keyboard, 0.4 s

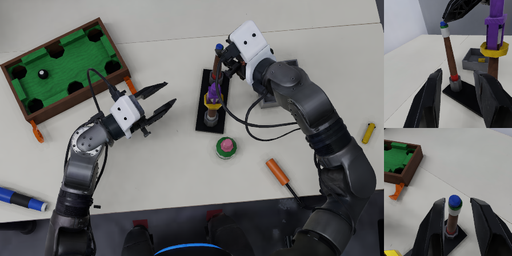R 63 751 363, -58 50 65, 74 -2 67, 22. L -50 786 281, 82 7 57, 56 15 -81, 32. Camera 946, 0 96 26, 100 0 0

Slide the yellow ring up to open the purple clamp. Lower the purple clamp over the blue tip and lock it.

R> d25 r21 s17 i2 q1 j2 z7 L> d31 r32 s21 k3 e4 l5
